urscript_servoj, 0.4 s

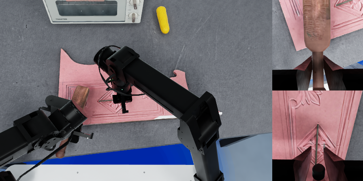R joints 42 121 102 -71 0 127, 300 -28 61, 0 -1 -100, -99 -11 0, 23. L joints -50 74 51 -54 -10 -34, 180 133 82, 28 -7 -96, -26 -96 -1, 21. Camera -3 -4 850, 38 -9 -92, -3 -100 9
servoj([0.7381, 2.1132, 1.7870, -1.2441, 0.0066, 2.2105]) # right
rq_move(188) # right
servoj([-0.8714, 1.2833, 0.8868, -0.9415, -0.1798, -0.5965]) # left
rq_move(193) # left

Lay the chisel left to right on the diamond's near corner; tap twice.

servoj([0.7739, 2.1877, 1.8782, -1.2711, 0.0036, 2.2714]) # right
rq_move(185) # right
servoj([-0.8059, 1.2105, 0.8349, -0.9573, -0.1421, -0.5032]) # left
rq_move(255) # left
